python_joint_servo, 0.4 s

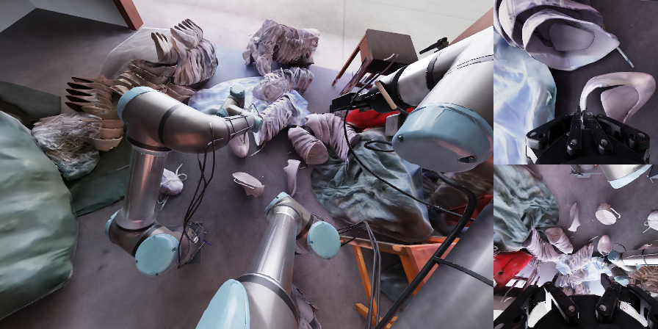R joints 45 -127 111 -94 -70 -41, 370 -323 616, 47 1 -88, 0 100 1, 87. L joints 57 -39 82 -135 -88 -110, 690 -13 109, 6 0 -100, -97 23 -5, 6. Camera 84 2 953, 35 -6 -93, -7 -100 3
right.servo_j([0.789, -2.221, 1.931, -1.640, -1.226, -0.713])
right.gripper.move(0.087)
left.servo_j([0.992, -0.678, 1.423, -2.357, -1.535, -1.918])
left.gripper.move(0.006)

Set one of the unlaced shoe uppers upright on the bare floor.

left.servo_j([0.978, -0.744, 1.561, -2.426, -1.551, -1.574])
left.gripper.move(0.000)
